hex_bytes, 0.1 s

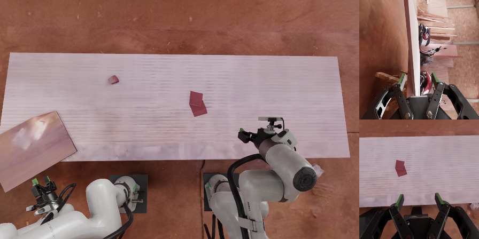R 365 751 52, 1 89 46, 100 -2 2, 91. L -812 1100 -229, -54 7 84, -5 -100 5, 81. Camera 1132, 5 99 13, 100 -5 0

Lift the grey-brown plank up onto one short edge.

8008008008008008000007FC7D68927DD7FB7F81C7
